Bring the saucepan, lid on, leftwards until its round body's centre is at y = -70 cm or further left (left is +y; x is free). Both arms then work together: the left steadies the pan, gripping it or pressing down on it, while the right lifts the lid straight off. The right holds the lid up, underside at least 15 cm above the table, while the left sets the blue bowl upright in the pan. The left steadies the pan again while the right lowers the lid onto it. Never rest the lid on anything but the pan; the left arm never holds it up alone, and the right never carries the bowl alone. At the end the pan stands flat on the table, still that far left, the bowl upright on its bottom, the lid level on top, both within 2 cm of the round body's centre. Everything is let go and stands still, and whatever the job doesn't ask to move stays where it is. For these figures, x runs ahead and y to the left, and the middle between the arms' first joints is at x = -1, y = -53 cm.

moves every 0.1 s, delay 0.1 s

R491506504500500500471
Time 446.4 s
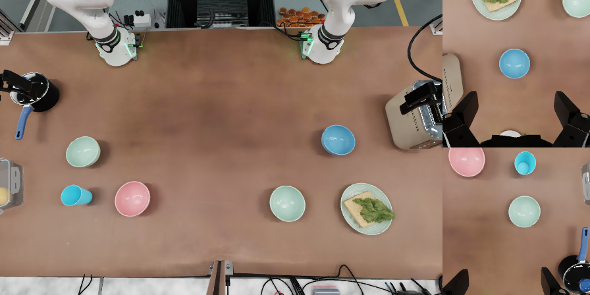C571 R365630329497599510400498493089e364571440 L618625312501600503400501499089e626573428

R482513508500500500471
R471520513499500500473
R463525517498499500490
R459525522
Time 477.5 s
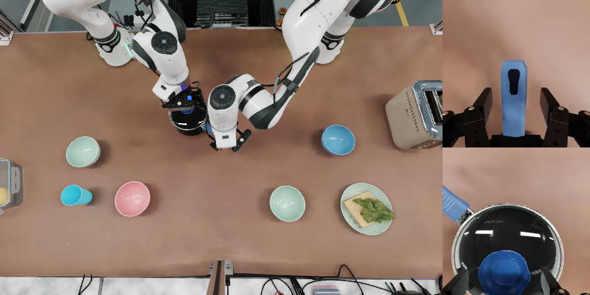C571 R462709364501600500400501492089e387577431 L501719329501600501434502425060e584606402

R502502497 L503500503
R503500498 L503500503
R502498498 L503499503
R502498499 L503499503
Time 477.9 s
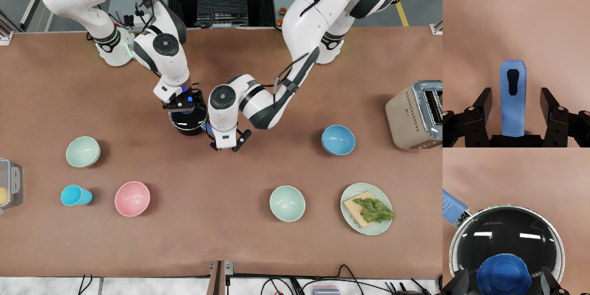C571 R462710364500600500400500492089e387578430 L500719329501600501434501425060e584606402

R501498499 L503499503
R501498499 L503499503
R501498499 L504498503
R501498499 L504497503
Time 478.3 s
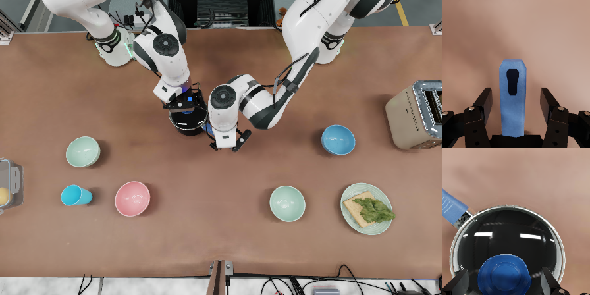C571 R462710363500600500400500492089e387578430 L500720329500600501434501425060e584606402

R501498499 L504496502
L504495502
L504495501
L504495501
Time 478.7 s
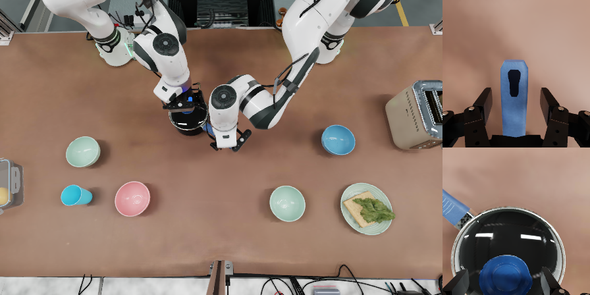C571 R462710363501600500400501492089e387578430 L500720329500600500434500425060e584606402

L503495501
L503495502
R499500502501500501460 L503495502500499500460
R500500502501500501460 L503495502500499500460
R500500501501500501460 L503495502500499500460
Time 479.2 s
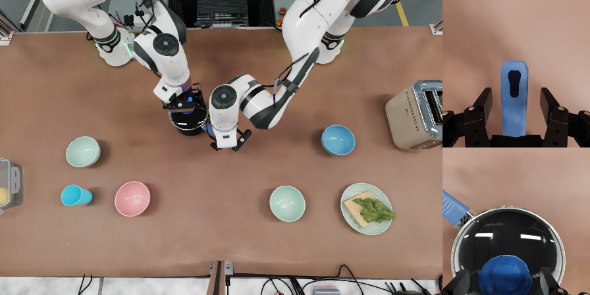C571 R462710363500600500400500492078e387578430 L501720329500600500434500425052e584606402

R501500501500500500460 L503495502500500500460
R501500501500500500460 L503495502500500500471
R501500501500500500460 L503495502500500500472
R501500501500500500460 L503495502500500500472
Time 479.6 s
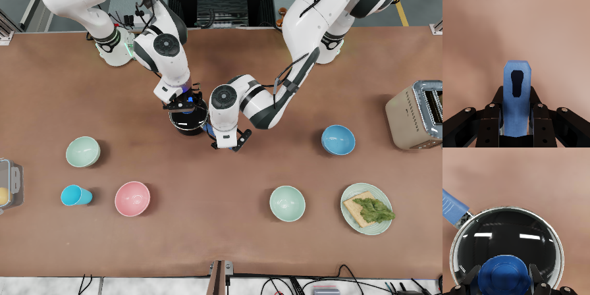C571 R462709363500600500400500492063e387578430 L501720329500600500435500424028e584606402

L503495502500500500472
L503495502
L503495502
L502495501
L502495501
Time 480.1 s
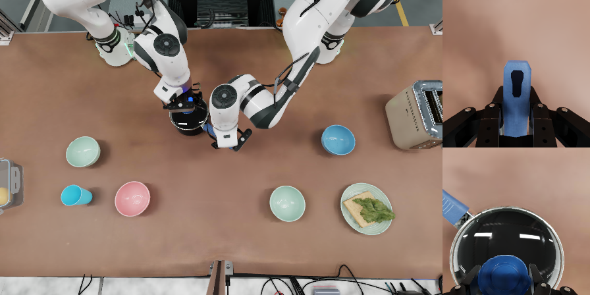C571 R462709363500600500400500492063e387578430 L501720330500600500435500424028e584606402

R500493501 L501496500
R499486500 L501496500
R499471500 L500496500
R499459500 L500497500
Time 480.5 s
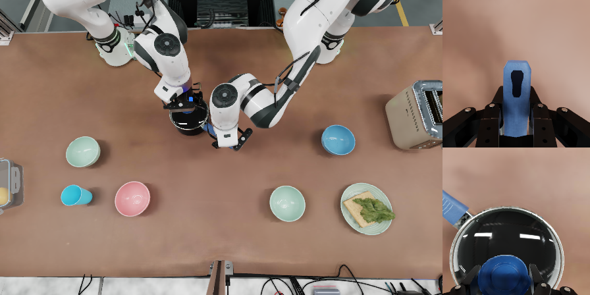C571 R462709363499600501400499492063e387578431 L501720330500600500435500424028e584605402

R499452501 L500497499
R499454503 L500497499
R498459506 L500498499
R499466508 L499498499
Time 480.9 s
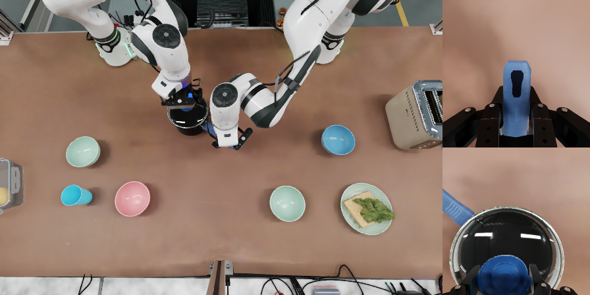C571 R462699361498600500400498493063e386576433 L501719330500600500435500424028e584605402

R500471508 L499498499
R501475509502499497490 L499498499
R502477509502499497490 L499498499
R502478509502499497490 L499498499
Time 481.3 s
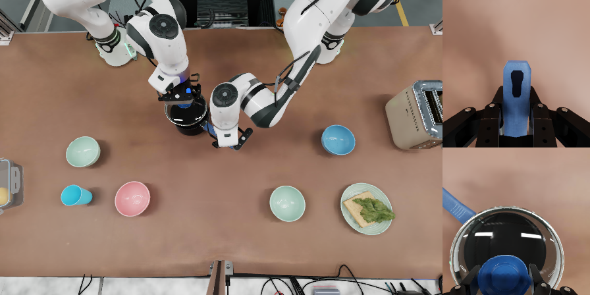C571 R462693361497600499400497493063e384575436 L501719330500600500435500424028e584605402

R503479509502499496490 L499498499
R503478510502499496490 L499498499
R503479510502499496490 L499498499
R502482510502499497490 L499498499
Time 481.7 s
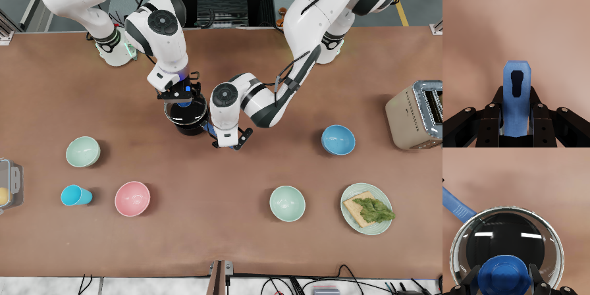C571 R462691361497600498400497493063e383575437 L501719330500600500435500424028e584605402

R502485510502499497490
R503487510502499496490
R503488510502499496490
R503488510502499496490
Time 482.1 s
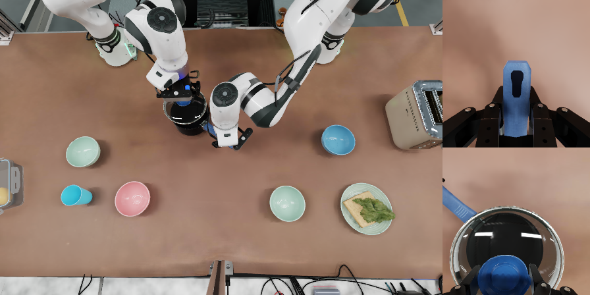C571 R462690361497600498400497493063e383574438 L501719330500600500434500424028e584604402

R503488510502499496490
R503488510502499496490
R503488510502499496490
R501489508502499497490
R498493506
R497497504
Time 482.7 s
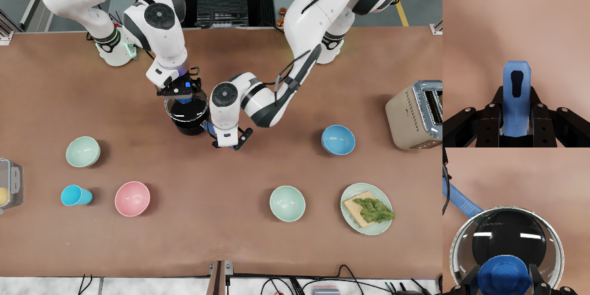C571 R463687363499600500400499493063e382574439 L502718330500600500434500425028e584604402

R496501502
R497503502
R497504502
R497503502
R497503501
R497503501
R497503501
R497503501 L499502500
R497503501 L499502500
R497503501 L499502500
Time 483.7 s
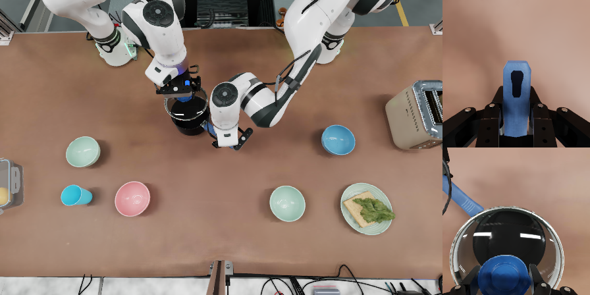C571 R463686363500600500400500492063e382573439 L502718330500600500434500425028e584604402

R498502500 L499502500
L498502500
L498502501
L498501500
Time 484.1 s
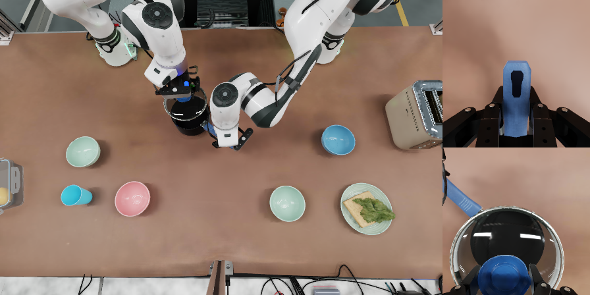C571 R462687363499600501400499492063e382573439 L502718330500600500434500424028e584604402

L498501500
L498501501500500500522
L498501500500500500522
L498501500500500500522
L498502501500500500516
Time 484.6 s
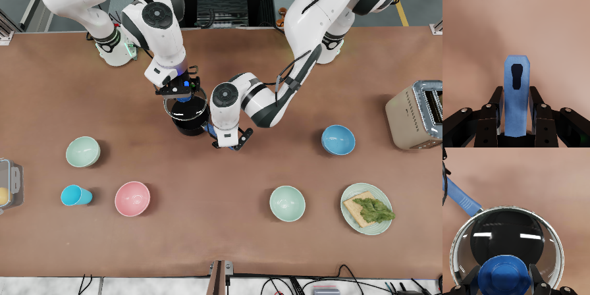C571 R462687363500600501400500492063e382573439 L501718329500600500435500424046e584604402

L499503502
L500504503
L500505503
L500504503
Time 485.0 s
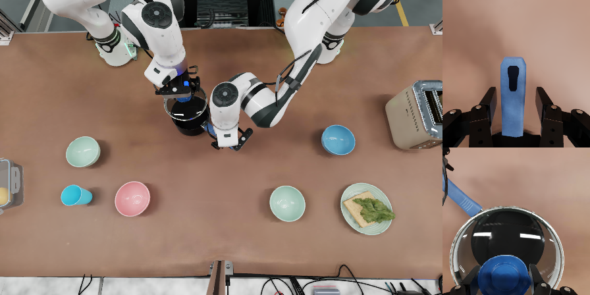C571 R462687363500600500400500492063e381573440 L501717329500600500435500424050e585604403

L500505503
L500505503
L500504503
L500505503
R495497502 L500493503
R490493504 L500481503
R484490507 L504467504
R479486509 L509457505
R476485511 L514450507
R481488509 L514462508
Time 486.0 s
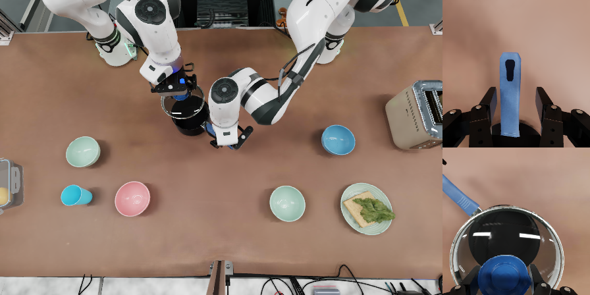C571 R459685364501600500400501492063e379572443 L501709328499600500435500424050e585602403

R480488510 L526473510
R479488510 L538484512
R477487510 L549489515
R481489508 L543493515
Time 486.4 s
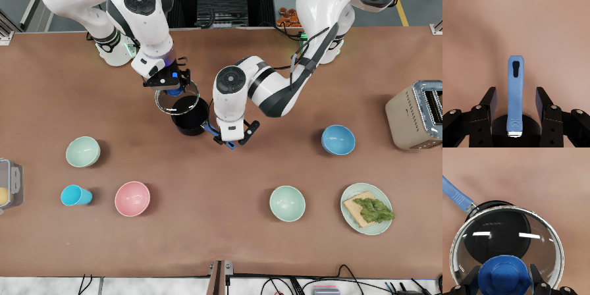C571 R454681367501600500400501492063e376571449 L507699328500600501435500424050e590596407

R481488508 L545495516
R480487509 L547498518
R478486509 L552501519
R481488507 L544501518
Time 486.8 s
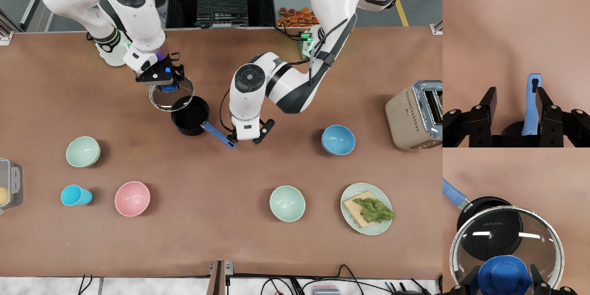C571 R449678369501600500400501492063e373570454 L517698328500600501434501424050e595590409

R481486508 L546500517
R480486509 L548500517
R478485509 L553500518
R482487507 L545500516
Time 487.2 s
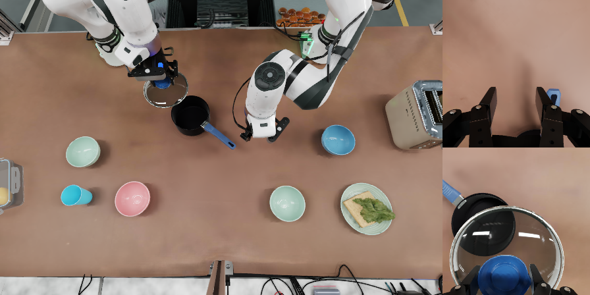C571 R445675371500600500400500492063e370569459 L528698330500600502434501425050e601585413

R481486508 L548499516
R480485508 L549499517
R478484509 L554500517
R482487507 L545500516
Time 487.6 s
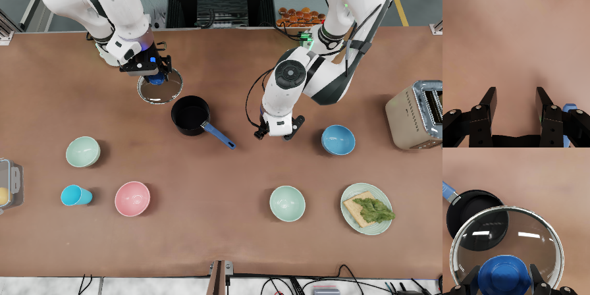C571 R439672374500600500400500492063e367569464 L542698331500600502434502425050e606581417

R482486508 L547499516
R481485509 L548499517
R479484509 L553499517
R482486507 L544500516
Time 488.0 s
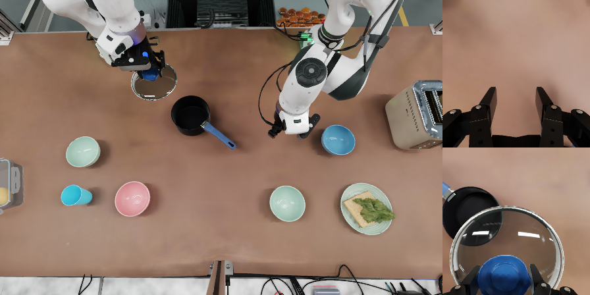C571 R435669376500600500400500492063e364570469 L552698332500600502434502425050e610578421

R481485507 L546499517
R481485508 L547499517
R479483509 L552499518
R483486507 L543499516
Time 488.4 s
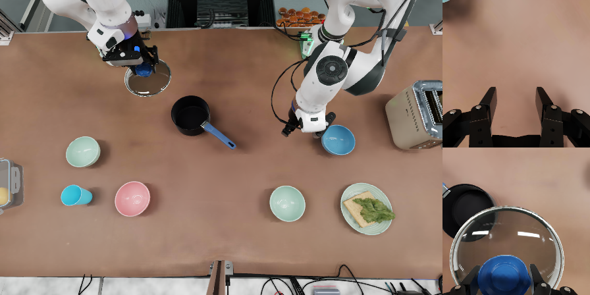C571 R429666378500600500400500492063e361571474 L566698334501600502434502425050e614575426

R482485508 L544499517
R481484508 L545499517
R479483509 L550500518
R482485507 L542500517
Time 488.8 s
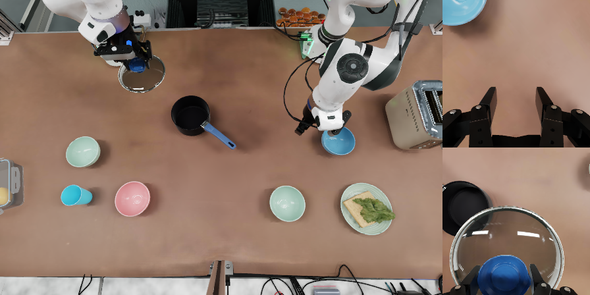C571 R425663380500600500400500492063e359572478 L576697335501600502434502425050e617573429

R482484507 L543499517
R481484508 L544499518
R478483508 L549499518
R482485506 L540499517
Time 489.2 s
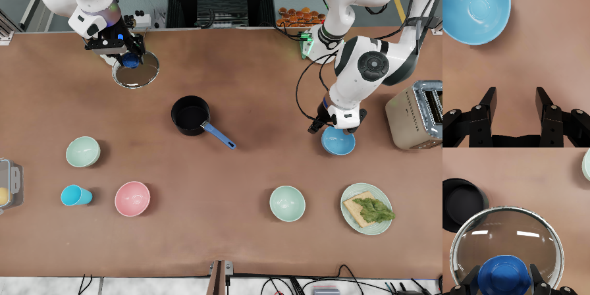C571 R420660383500600500400500492063e356573483 L588697336501600502434502425050e620571433

R487488504 L541499517
R492492501 L542500518
R495494500 L547500518
R496495499 L539500517
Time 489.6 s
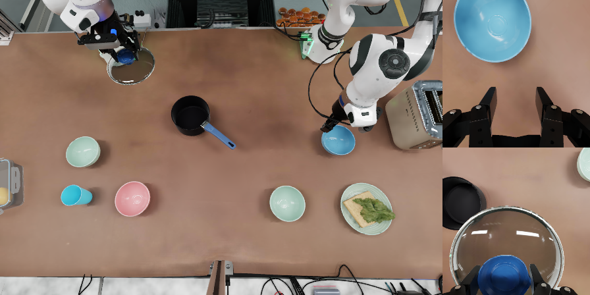C571 R418658384500600500400500492063e354574486 L600697337501600502434502425050e623570436

R496495499 L540500518
R496495498 L541499518
R497494498 L546500519
R497494498 L537500517
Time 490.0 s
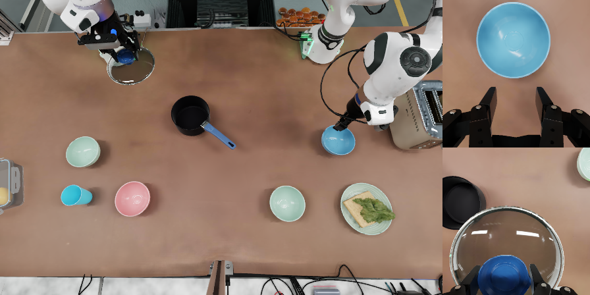C571 R417658384500600500400500492063e354574486 L612697338501600502434502425050e625570439

R497494498 L537506517
R497494498 L537511517
R497494498 L539515517
R497494498 L533514517
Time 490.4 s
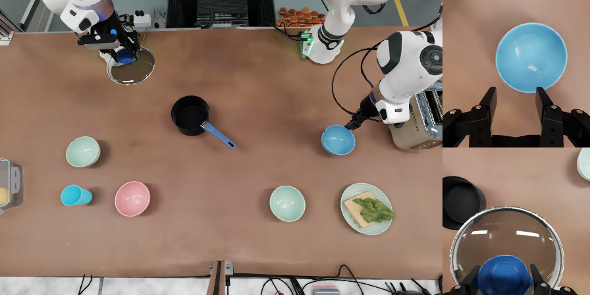C571 R417658384500600500400500492063e354574486 L625699340500600502434501424050e627569440

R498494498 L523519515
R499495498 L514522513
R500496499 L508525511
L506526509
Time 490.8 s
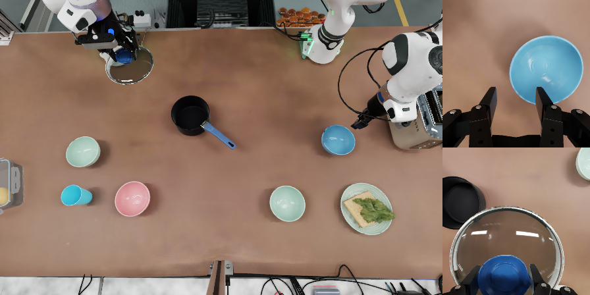C571 R417657384501600501400501493063e354574486 L631702342500600501435500424050e628570440

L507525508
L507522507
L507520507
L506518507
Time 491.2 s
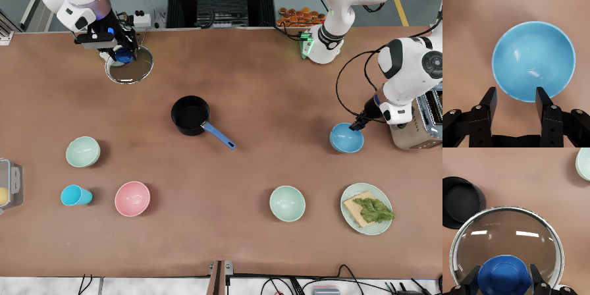C571 R417656384501600501400501493063e354574486 L631707342500600501434501424050e628570437

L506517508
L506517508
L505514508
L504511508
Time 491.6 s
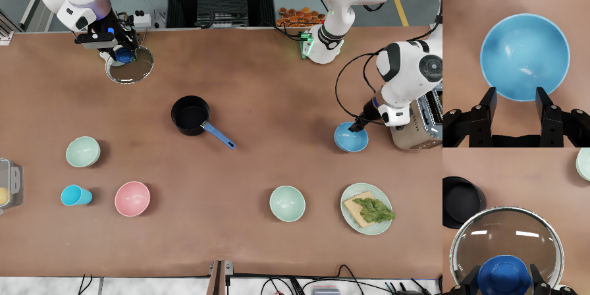C571 R417656384501600501400501492063e354574486 L632710342500600501434501425050e628571435

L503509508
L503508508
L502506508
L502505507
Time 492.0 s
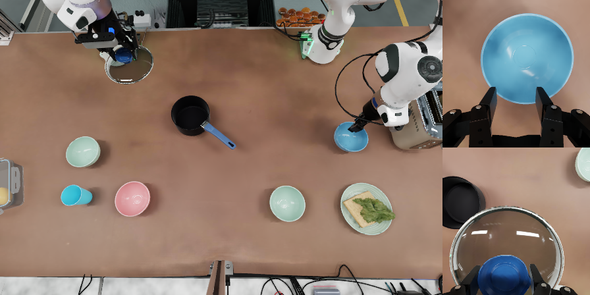C571 R417656384500600500400500492063e354574486 L633711342500600501434501424050e628571434

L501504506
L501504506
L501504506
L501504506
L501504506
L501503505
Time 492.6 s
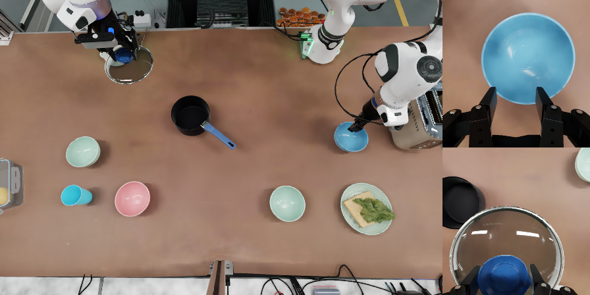C571 R416656384500600500400500492063e354574486 L633712343500600501434501424050e628571434

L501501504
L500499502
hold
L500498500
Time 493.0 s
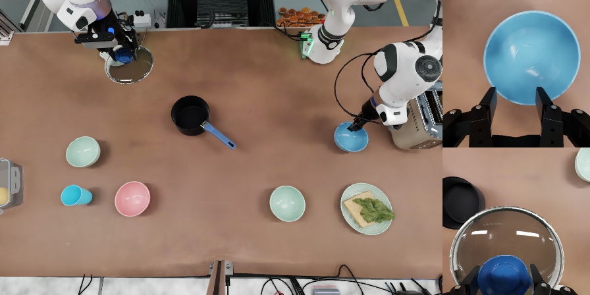C571 R417656384500600500400500492063e354574486 L633713344500600500435500424050e628571434

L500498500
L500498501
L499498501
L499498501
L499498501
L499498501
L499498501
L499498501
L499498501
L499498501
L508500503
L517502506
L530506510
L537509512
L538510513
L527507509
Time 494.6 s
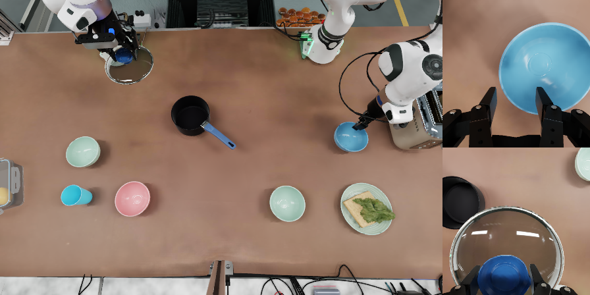C571 R416657384500600500400500492063e354574486 L641714346500600500434500425050e630571434

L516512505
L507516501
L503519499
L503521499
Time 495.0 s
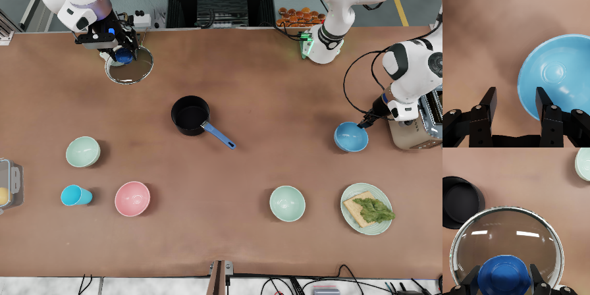C571 R416657384500600500400500492063e354574486 L646717348500600499434500425050e631571434

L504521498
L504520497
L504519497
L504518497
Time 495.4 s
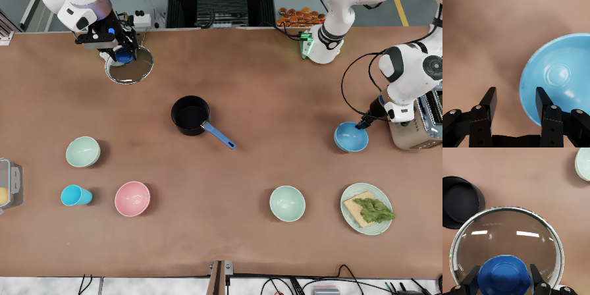C571 R416657384500600500400500492063e354574486 L646720349500600499434500425050e631572431

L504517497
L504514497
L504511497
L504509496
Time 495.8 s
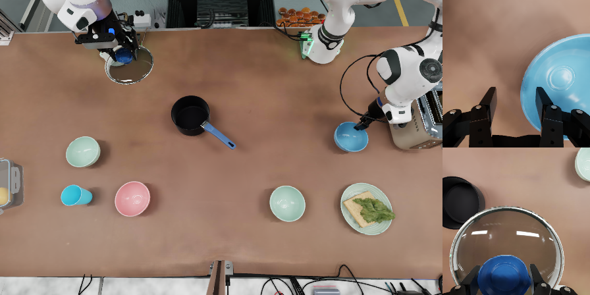C571 R417657384500600500400500492063e354574486 L647723349501600499434500425050e631573429

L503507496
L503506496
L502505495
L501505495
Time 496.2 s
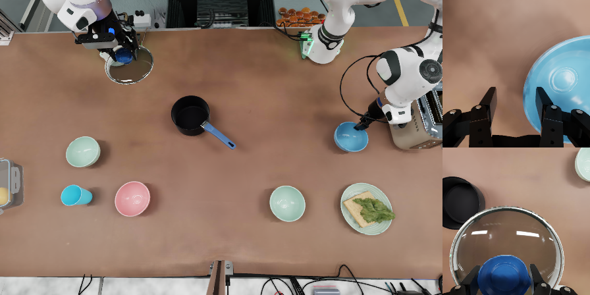C571 R417656384500600500400500492063e354574486 L647724349500600500434500425050e631573428

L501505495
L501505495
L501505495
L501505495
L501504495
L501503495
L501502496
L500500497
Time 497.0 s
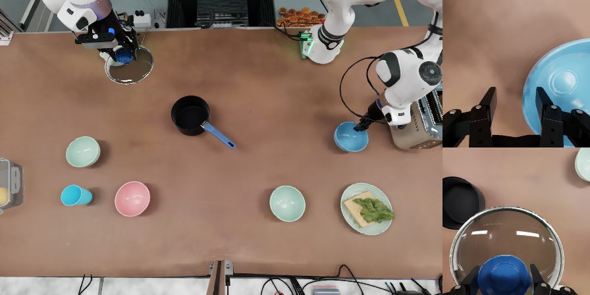C571 R417656384500600500400500492063e354574486 L648725349500600500434500424050e631573426

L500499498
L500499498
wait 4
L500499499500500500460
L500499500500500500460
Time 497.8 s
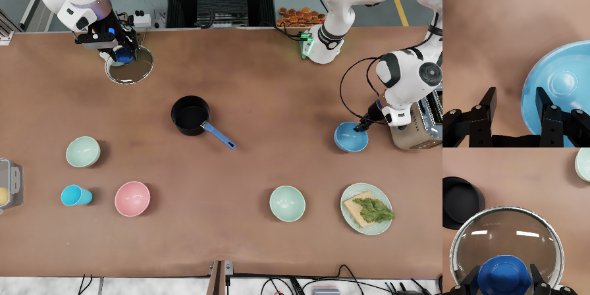C571 R417656384500600500400500492063e354574486 L648725348500600500434500424049e631574426

L500500500500500500460
L500500500500500500466
L500500500500500500482
L500500501500500500490
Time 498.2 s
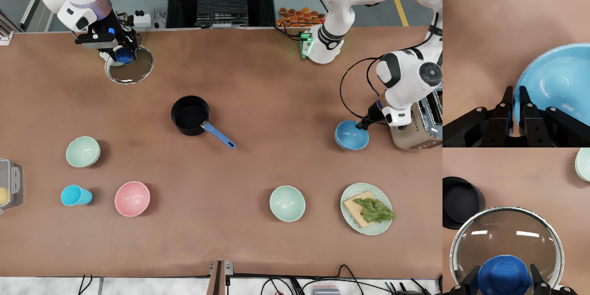C571 R417656384500600500400500492063e354574486 L648725348500600500434500425009e631574426

L500501502501500500491
L500501502501500500491
L500501502
L500501503
L500501503
L500501503
L500492503
L500483503
L500460503
L500438504
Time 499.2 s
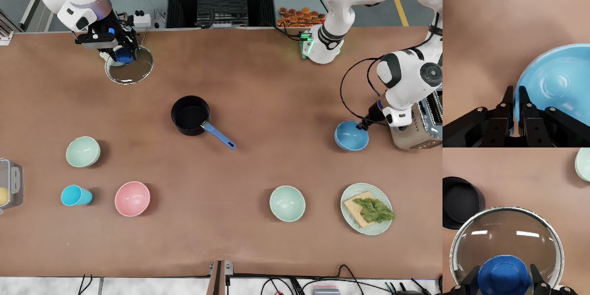C571 R417656384500600500400500492063e354574486 L647724347500600500434500425008e631573427

L494421507
L489413511499499499493
L473421515499499498493
L458433519499499498493
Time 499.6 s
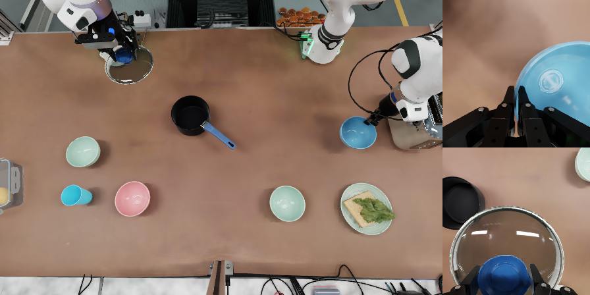C571 R417656384500600500400500492063e354574486 L645706345498600500434499425007e630570439

L451456520
L449475520500499497493
L451489521501499497493
L468496520501498497493
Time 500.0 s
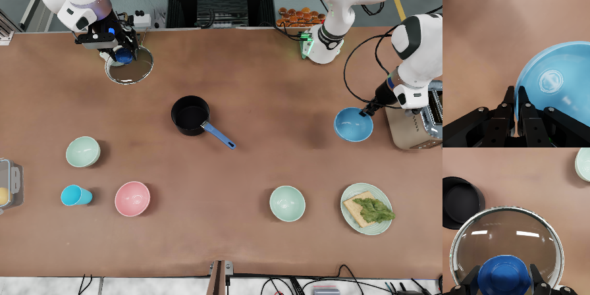C571 R417656384500600500400500492063e354574486 L630692347498600499433498425007e628568452

L469496519501498498493
L467495519
L459493519
L467493518
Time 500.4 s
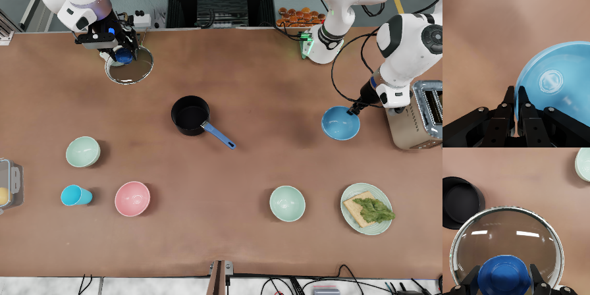C571 R417656384500600500400500492063e354574486 L620693349499600500433499426007e627568453

L464492519
L463492520
L458492521
L468492519
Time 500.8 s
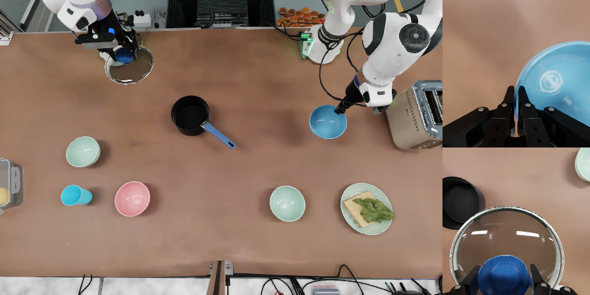C571 R417656384500600500400500492063e354574486 L608693350499600500433500426007e625568453

L467492519
L465491518
L459491518499497499493
L469491516
